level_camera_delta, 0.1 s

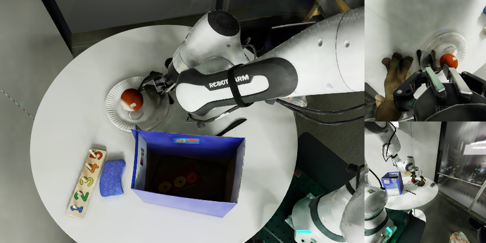R -46 681 457, -38 91 15, -84 -27 -47, 36. Camera 805, 1 89 45, 100 -1 0

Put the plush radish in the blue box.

R479544504499502499499
